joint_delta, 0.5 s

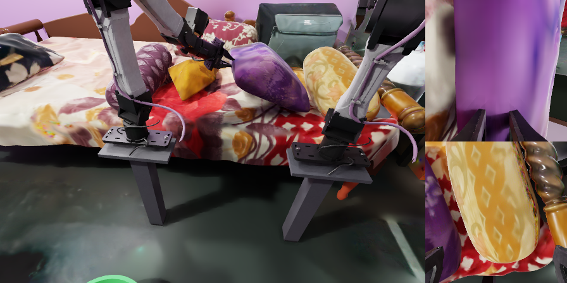R joints -25 70 87 -76 -5 -10, 249 -381 737, 50 -14 -86, -24 -97 1, 88. L joints -25 88 43 12 35 -70, 324 21 585, 38 -81 -45, 20 -40 90, 17. Camera -480 4 875, 76 8 -65, 12 -99 2

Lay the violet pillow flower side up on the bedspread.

R500500500500500500501 L533698432877551481483
